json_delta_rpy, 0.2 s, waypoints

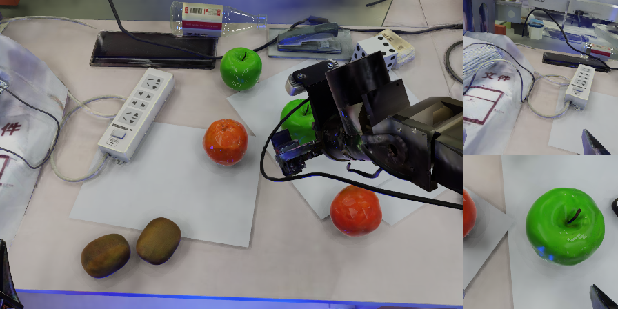R 396 -154 99, 56 18 -81, 32 -95 0, 83. L 243 291 162, 99 -5 -12, -4 -99 10, 84. Camera 75 -2 602, 52 -5 -85, -10 -99 0

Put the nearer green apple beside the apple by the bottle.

{"right": {"position": {"x": 10.0, "y": -11.3, "z": -0.1}, "rotation": {"roll": 0.3, "pitch": -0.7, "yaw": -0.7}, "grip": 1.00}}
